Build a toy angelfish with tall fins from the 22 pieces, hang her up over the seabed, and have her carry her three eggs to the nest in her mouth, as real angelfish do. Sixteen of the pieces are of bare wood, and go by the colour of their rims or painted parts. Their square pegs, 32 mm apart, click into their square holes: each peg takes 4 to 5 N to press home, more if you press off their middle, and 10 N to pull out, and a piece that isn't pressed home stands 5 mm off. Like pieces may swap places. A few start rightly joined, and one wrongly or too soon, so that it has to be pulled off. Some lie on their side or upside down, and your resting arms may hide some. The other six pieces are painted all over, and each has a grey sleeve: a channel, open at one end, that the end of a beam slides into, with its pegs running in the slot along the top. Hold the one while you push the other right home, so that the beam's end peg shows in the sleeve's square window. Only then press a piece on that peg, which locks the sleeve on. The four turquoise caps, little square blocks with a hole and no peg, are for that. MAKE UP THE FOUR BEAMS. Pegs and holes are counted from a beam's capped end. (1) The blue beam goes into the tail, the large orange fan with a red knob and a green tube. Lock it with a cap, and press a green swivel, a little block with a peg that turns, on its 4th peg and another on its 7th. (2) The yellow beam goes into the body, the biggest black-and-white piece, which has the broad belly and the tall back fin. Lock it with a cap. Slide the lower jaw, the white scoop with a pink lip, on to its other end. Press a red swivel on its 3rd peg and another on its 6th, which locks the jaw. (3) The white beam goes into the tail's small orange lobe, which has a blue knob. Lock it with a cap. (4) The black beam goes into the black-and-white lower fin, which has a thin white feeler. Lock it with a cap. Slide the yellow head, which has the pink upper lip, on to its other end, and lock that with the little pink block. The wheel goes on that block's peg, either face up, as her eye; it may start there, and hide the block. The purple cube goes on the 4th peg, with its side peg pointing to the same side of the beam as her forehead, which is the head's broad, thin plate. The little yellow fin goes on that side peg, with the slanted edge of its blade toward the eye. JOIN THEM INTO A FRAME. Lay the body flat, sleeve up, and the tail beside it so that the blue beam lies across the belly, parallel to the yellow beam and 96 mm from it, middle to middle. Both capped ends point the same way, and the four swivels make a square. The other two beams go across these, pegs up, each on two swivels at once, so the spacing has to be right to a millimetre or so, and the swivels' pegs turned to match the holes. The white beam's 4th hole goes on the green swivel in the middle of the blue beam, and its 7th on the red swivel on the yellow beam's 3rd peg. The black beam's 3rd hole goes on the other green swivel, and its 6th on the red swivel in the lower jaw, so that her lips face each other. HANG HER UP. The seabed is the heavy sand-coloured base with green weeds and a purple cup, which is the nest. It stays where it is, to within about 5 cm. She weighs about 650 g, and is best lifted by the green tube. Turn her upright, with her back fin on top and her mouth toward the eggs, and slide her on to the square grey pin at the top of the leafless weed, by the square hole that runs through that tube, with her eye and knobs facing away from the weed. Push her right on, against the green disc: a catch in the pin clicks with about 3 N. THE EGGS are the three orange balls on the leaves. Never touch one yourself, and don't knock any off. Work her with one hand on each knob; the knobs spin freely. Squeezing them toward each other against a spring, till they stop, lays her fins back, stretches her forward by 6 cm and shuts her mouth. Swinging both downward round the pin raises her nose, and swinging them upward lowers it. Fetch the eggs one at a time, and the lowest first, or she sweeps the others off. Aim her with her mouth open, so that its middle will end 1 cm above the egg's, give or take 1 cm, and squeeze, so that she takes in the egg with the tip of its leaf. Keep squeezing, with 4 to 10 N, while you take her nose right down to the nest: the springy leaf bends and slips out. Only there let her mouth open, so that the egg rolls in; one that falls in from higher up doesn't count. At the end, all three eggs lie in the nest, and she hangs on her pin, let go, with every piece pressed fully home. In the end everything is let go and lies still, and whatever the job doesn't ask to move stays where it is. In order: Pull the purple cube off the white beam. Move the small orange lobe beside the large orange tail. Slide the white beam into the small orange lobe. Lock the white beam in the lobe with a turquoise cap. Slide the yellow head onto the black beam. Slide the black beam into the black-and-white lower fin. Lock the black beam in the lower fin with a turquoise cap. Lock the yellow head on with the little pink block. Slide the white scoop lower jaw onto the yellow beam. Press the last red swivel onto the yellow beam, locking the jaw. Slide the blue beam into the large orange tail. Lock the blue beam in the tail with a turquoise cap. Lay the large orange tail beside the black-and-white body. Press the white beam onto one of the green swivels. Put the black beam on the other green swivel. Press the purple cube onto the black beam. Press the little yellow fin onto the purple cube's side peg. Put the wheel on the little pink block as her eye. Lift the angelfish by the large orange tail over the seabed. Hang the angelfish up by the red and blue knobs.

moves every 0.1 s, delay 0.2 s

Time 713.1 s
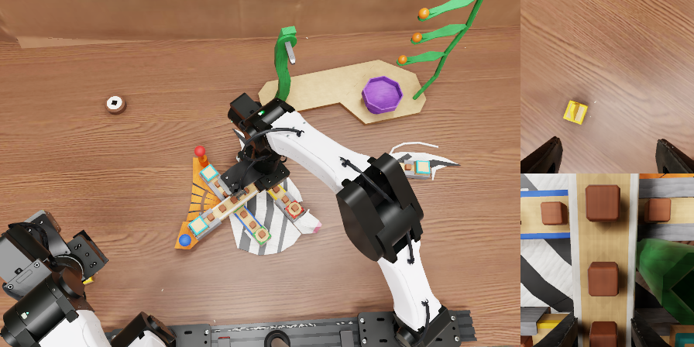C570 R494713323483597483437503578031 L410679280467585541577499563060

R529548488495500484490
R528548488495500484490
R522537490496500488490
R516526493498500492490
R510515496499500495490
R504505499501500499490
R504505499
R505506499
R505506499
R505506499
R505506499
R505506499
R505506499
R505506499
R505506499
R505506499
R505506499
R505506499
R505506498
R503504499
R501501500500500500490
R500500501
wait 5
R500500501500500500527
R500500501500500500527
R500500501501500500522
R499496501
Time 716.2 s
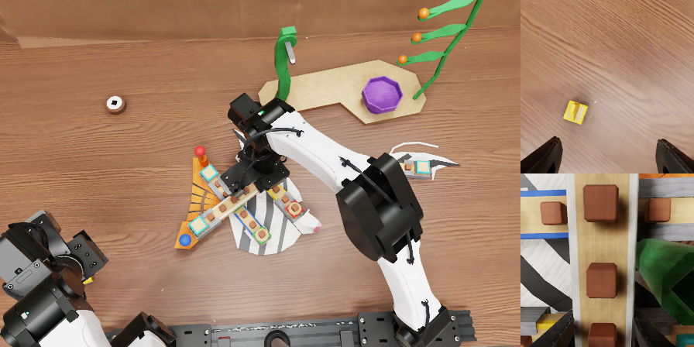C570 R494714323484597482437504578056 L410679280467585541577499563060

R499494501
R499493502
R500493502
R499494502
R499494502
R499493502
R499494502
R499494502
R500494502
R499494502
R500494502
R499493502
R499494502
R500493502
R499494502
R499480502502500501513
R499466502502500501513
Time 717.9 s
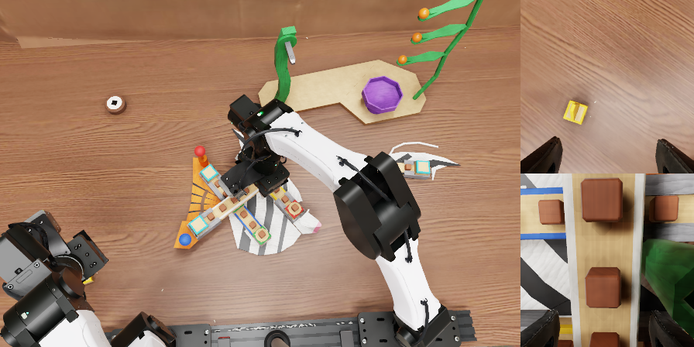C570 R494715323484597482437504578057 L410679280467585541577499563060

R498454503502500502507
R497449505504500503500
R497460505504500503500
R497471504504500504500
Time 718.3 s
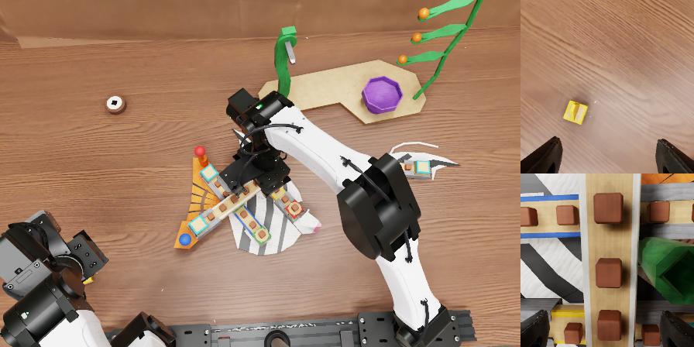C570 R494707323486597480437507578070 L410679280467585541577499563060

R498480502504500503500
R499482500503500503500
R499482500503500503500
R499482500503500503500
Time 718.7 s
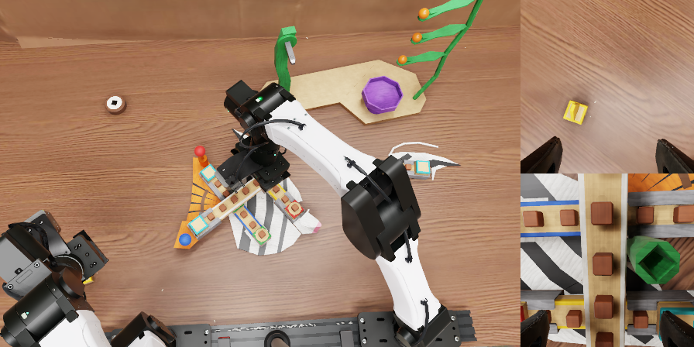C570 R493704324485597481437506578070 L410679280467585541577499563060

R499482500503500503500
R499482500503500503500
R499483500503500503500
R499484500503500502500
R500489499
R501494499
R501495499
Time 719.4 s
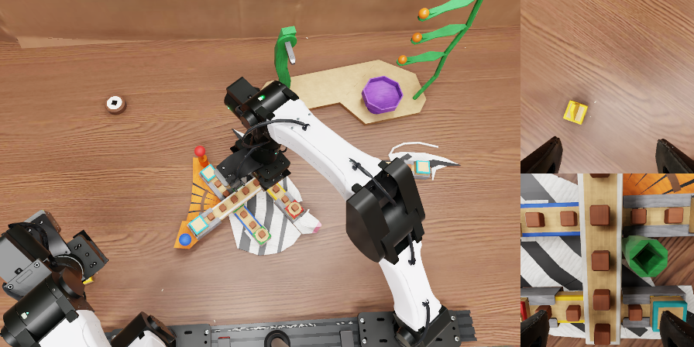C570 R493701324483597483437503578070 L410679280467585541577499563060

R501495500
R501495500
R500495500
R500495500
R500495500
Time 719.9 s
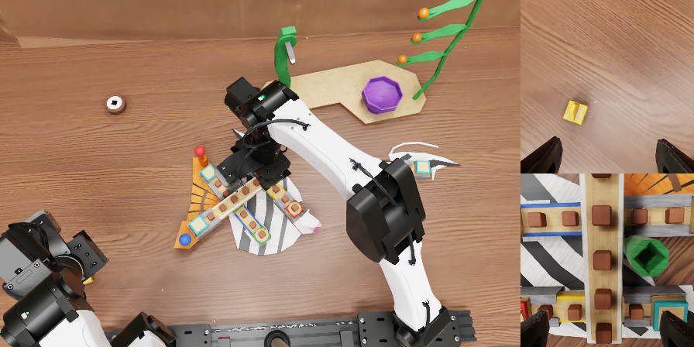C570 R493701324483597483437503578070 L410679280467585541577499563060

R500495500
R500495500
R500496500
R501497500
R501498500
R501498500
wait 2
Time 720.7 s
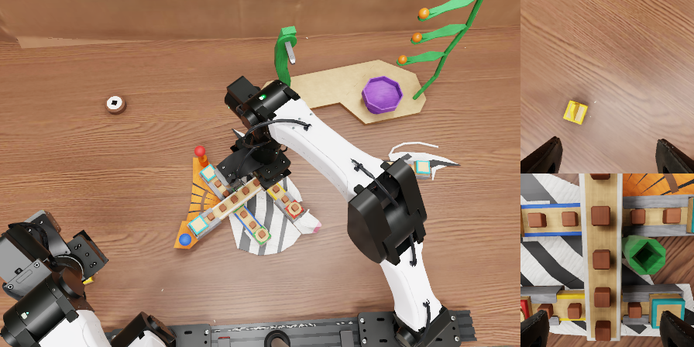C570 R493700324483597484437502578070 L410679280467585541577499563060

hold
R494497494500500500460
R487496489500500500460
R481495484500500500460
R476494481500499500470
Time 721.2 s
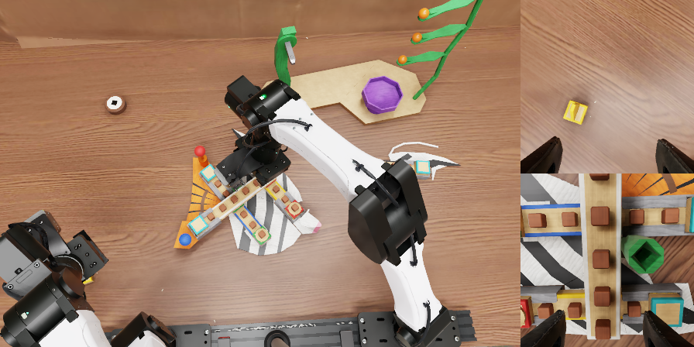C570 R492699323483597484438502578024 L410679280467585541577499563060

R475497481500500500482
R475500484
R482502490
R484504492
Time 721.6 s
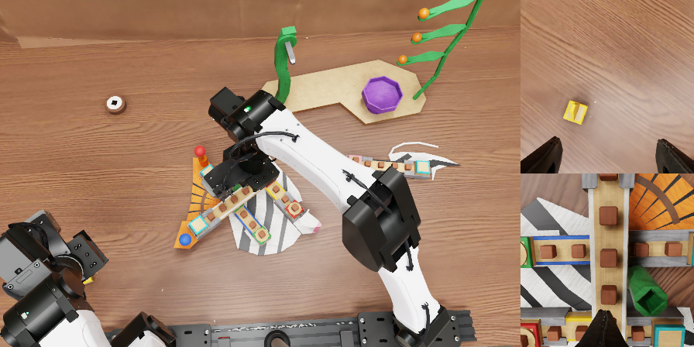C570 R486699316484597483437504578000 L410679280467585541577499563060

R485505494
R484506493
R485507493
R489507495
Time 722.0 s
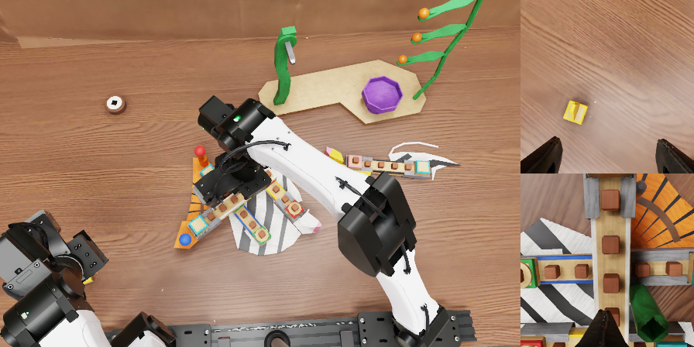C570 R483699314484597483438503578000 L410679280467585541577499563060

R492507498
R494510500
R495513500
R496514499
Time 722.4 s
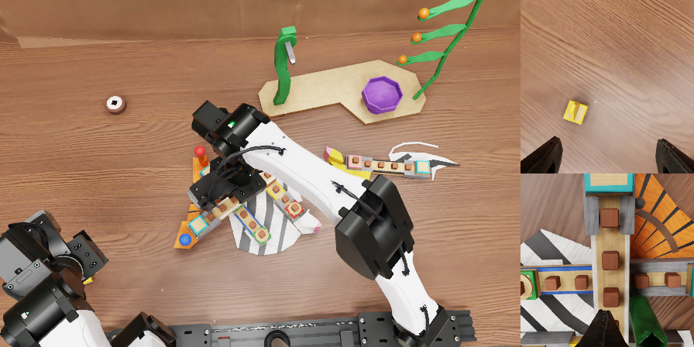C570 R481699313483597483438503579000 L410679280467585541577499563060

R498517497
R499520496
R500520495499499498500
R500518495498499498500
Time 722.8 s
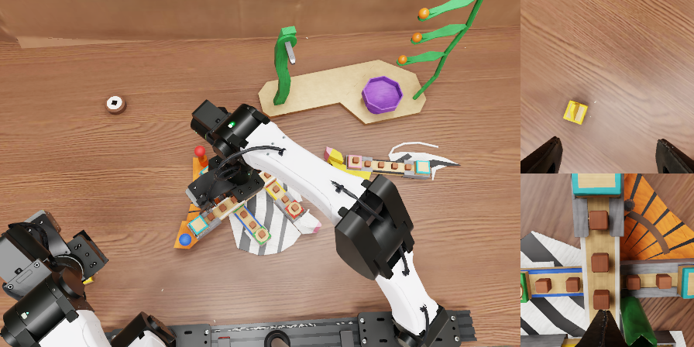C570 R480699314481597485438500579000 L410679280467585541577499563060

R501515494498499497500
R500512495499499498500
R500513495499499498500
R500513495499499498500
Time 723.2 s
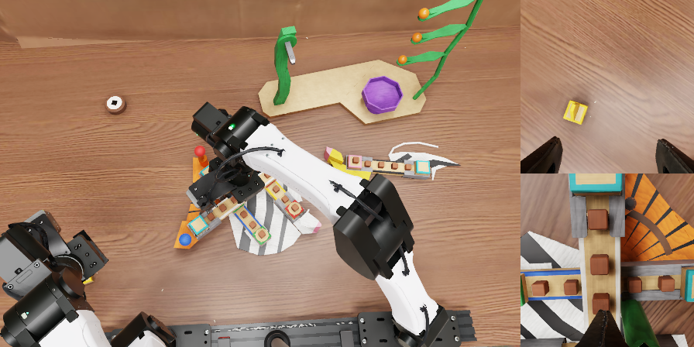C570 R480701314481597485438500579000 L410679280467585541577499563060

R500511495499499498500
R500511496
R500511496
R499511495
R500511495
R500511496
R500511496
R499510496
R499510496
R499511496
R499510496
R499510496
R499510496
R499511496
R499510496
R500510496
R500510497
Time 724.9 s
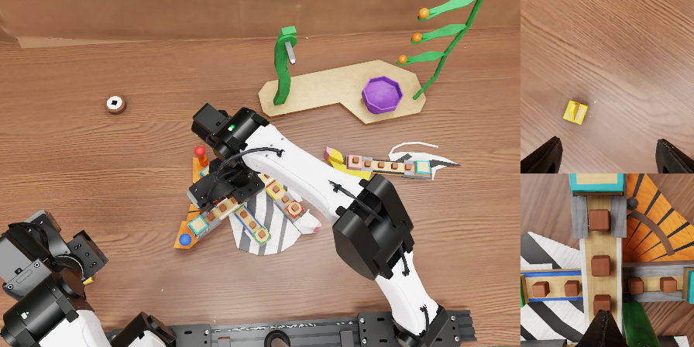C570 R480701313482597485438501579000 L410679280467585541577499563060

R501510497
R500510497
R500510497
R501510497
R501510497
R500510497
R500510497
R500510497
R500513497499499498500
R499516496498498497500
R500517496498498497500
R499520496498498497500
R499523496498498496500
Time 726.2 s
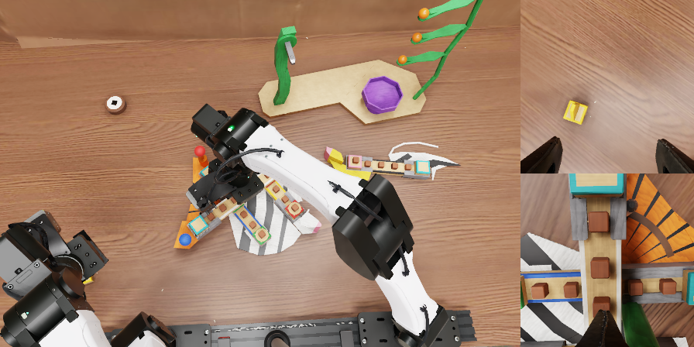C570 R480701313481597485438500579000 L410679280467585541577499563060

R500524495498498496500
R500524495497498496500
R502524495497499496500
R502523496497499496500
R503523495497499496500
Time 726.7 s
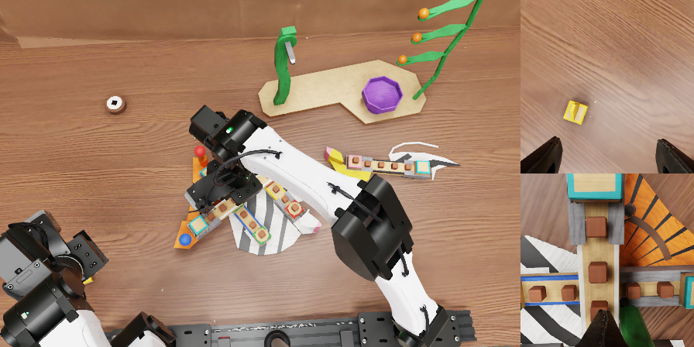C570 R479702313481597486438499578000 L410679280467585541577499563060

R502522496497499496500
R502522496497499496500
R502521496497499496500
R502521496497499496500
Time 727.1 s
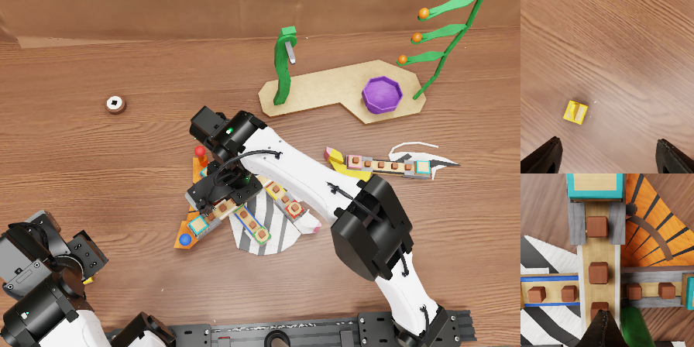C570 R479702313481597485438500578000 L410679280467585541577499563060

R502521496497499496500
R502521496497499496500
R502521496497499496500
R502519496497499496500
R502514497498499497500
R501507498
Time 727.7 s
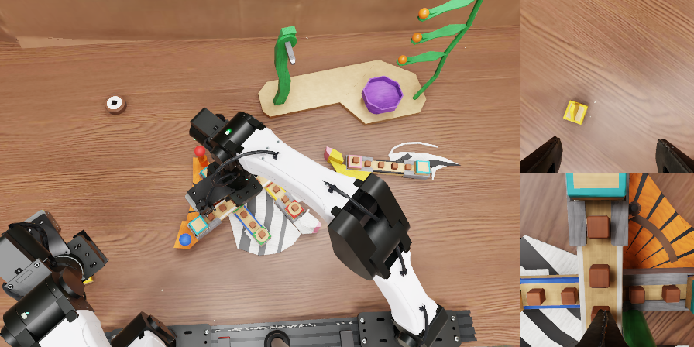C570 R479706312483597484437502578000 L410679280467585541577499563060

R501506499
R501506499
R501506499
R501506499
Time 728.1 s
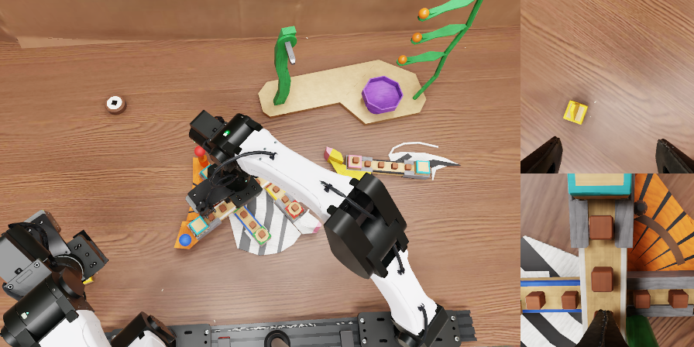C570 R479706312484597484437503578000 L410679280467585541577499563060

R501506499
R501506499
R501505499
R502504499
R502503499
R501502499
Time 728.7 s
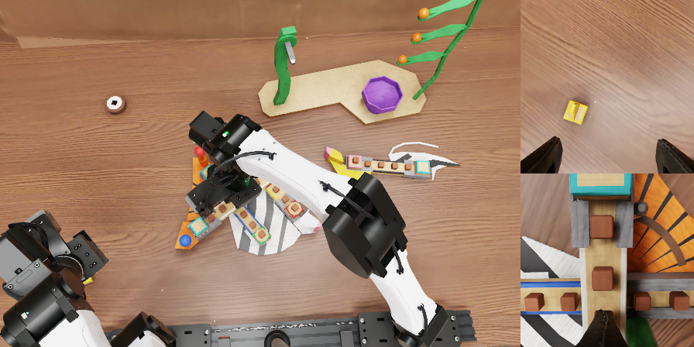C570 R479707312484597483437503578000 L410679280467585541577499563060

R502502499
R501502499
R502502499
R502502499
R501502499
R501502499
R502502499
R501502499
R502502499
R507516497498500496500
R513530494496500492500
R514531494496500491500
R519542491494500488500
R524552488492500485500
R524552488492500485500
R523550489493500486500
R522549490493500486500
R522549489493500486500
R516538492495500489500
R511526495496500493500
R506515497498500496500
R501505499499500499500
R500496499499500500500
R500488500
R499480501
R497472502
R493464506503500504500
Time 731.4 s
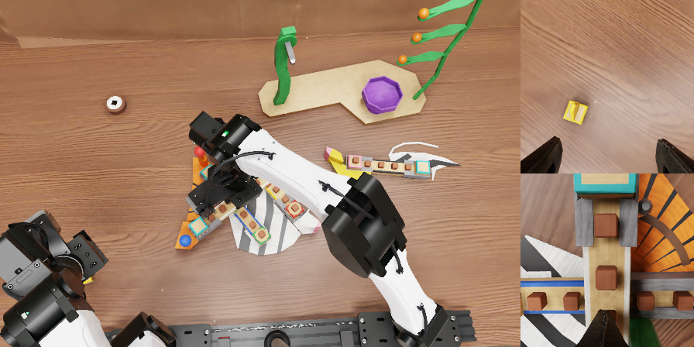C570 R481707311487597481437507578000 L410679280467585541577499563060

R491460507504500505500
R493468506504500505500
R493477506504500505500
R495483504503500504500
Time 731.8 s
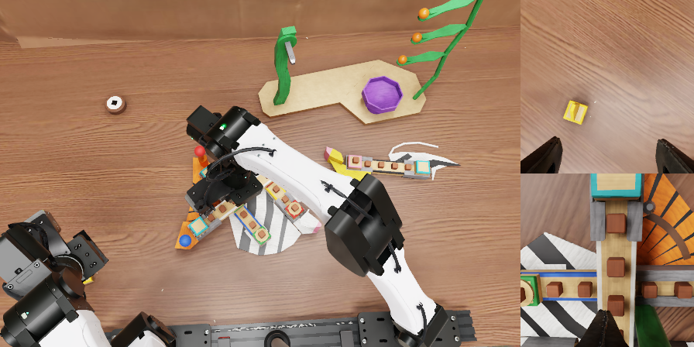C570 R480700311487597481438507578000 L410679280467585541577499563060

R495483504503500504500
R495483504503500504500
R495483504503500504500
R495483504503500504500
R495484504503500504500
R497486502502500503500
